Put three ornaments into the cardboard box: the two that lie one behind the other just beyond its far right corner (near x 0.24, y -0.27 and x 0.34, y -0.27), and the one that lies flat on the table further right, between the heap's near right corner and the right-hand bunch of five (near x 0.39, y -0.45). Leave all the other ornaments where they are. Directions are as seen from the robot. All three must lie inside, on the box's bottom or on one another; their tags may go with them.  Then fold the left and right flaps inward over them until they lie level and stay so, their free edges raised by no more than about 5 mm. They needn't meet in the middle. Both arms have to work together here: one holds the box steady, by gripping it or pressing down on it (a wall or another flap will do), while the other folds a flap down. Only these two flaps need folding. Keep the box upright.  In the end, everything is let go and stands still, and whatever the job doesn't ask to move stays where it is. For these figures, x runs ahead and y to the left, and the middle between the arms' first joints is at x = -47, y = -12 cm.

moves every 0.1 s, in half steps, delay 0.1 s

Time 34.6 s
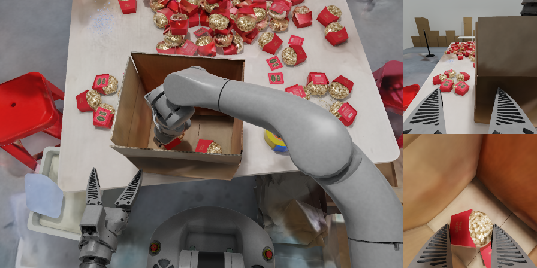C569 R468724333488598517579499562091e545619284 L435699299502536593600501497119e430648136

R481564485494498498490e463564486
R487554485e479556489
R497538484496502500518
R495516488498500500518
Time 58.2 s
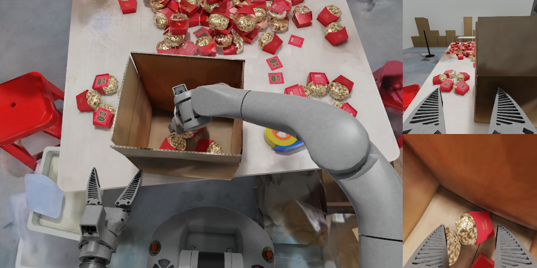C569 R480733347490595529594500535109e557620285 L435699299502536593600501497119e430648136

R491378490500494500500
R493376490502494500500e516442497
R493376488502492500500e518442495
R499382484500490500500
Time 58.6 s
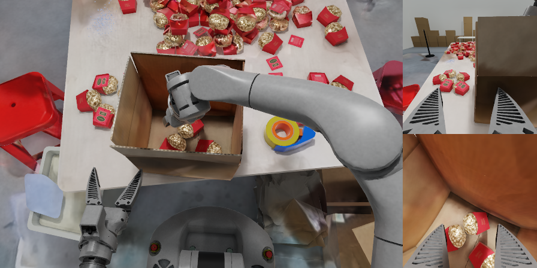C569 R478711344488595529592500538109e559609285 L435699299502536593600501497119e430648136

R501380482502482502460
R501378480506476504460
R505386476506468506465
R507394474506462506489
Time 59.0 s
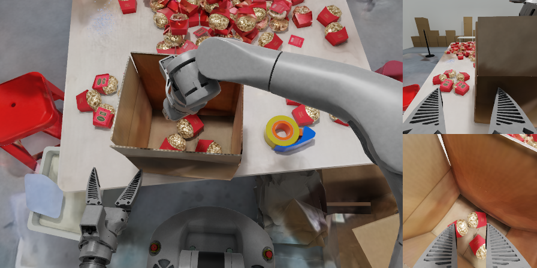C569 R478688340482594528586501551062e564598283 L435699299502536593600501497119e430648136

R513412471506462506500
R515426471506462508500
R516438469506464508500
R518446467506464506500
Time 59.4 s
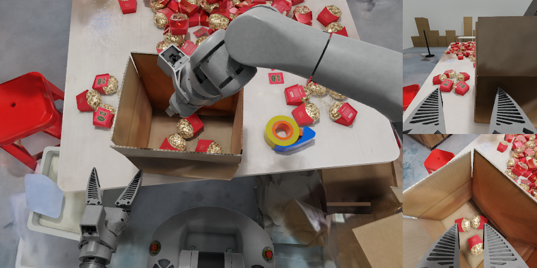C569 R479670335470591527568501573053e573592280 L435699299502536593600501497119e430648136

R515474477502478502500
R511498489e510494495
R502502494e502492496
R498494500
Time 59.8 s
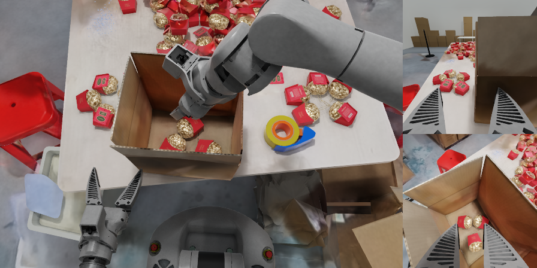C569 R481666331465591524559501581053e578593279 L435699299502536593600501497119e430648136

R496496498
R498496500
R498496500
hold
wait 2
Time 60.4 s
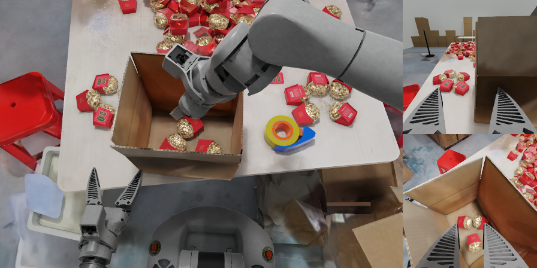C569 R481665331465591524558501581053e578592278 L435699299502536593600501497119e430648136

hold
R503486488502490502500 L473500511500506500460
R509474478504480504500 L445500525498512498460
R518478471502476504500 L440500531498512498460
R517494479498486502500e527490487 L467498522500508498460
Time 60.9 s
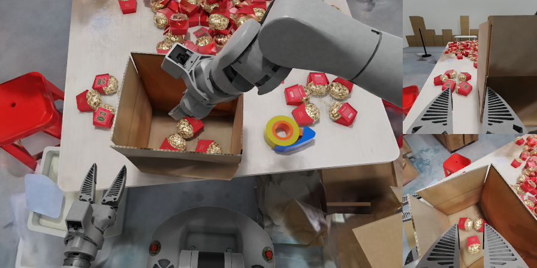C569 R480660329460589524550499587053e581592277 L427699302507537593600501492070e426652138

R521498475498486502500e535482478 L480494537500514498460e448538537
R517472473508480506500 L475494555500522498460e419552560
R520472465506478506500 L476490567500524500474
R526484455504478506500 L484486573500524500500
